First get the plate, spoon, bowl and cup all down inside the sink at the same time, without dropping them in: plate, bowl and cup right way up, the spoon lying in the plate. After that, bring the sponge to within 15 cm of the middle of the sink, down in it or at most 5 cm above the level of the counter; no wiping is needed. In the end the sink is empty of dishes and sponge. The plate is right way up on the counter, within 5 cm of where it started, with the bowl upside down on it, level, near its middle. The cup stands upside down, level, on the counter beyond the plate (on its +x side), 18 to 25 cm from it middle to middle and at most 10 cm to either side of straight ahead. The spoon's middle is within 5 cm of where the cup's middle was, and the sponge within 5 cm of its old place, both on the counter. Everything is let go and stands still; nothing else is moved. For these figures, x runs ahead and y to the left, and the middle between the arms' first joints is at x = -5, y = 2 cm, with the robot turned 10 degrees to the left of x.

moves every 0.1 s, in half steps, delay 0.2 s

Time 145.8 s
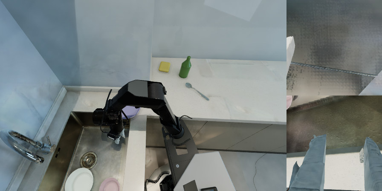C554 R468685311499597476543522588037 L521657156407535488488503599101

R484532460500496500500
R481540452501498501500
R478548437500496503500
R489536460
R495538460500498500500
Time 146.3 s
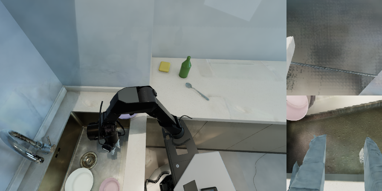C554 R461693297496597475540524589037 L521657156407535488488503599101

R492546452501500504500
R494554439
R505542459
R506544463500498500500
R504550455501500504500
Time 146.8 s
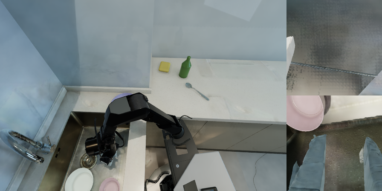C554 R458703286494597475538525589037 L521657156407535488488503599101

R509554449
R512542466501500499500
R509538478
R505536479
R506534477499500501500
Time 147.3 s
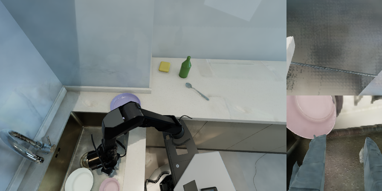C554 R458712277491597476537526589037 L521657156407535488488503599101

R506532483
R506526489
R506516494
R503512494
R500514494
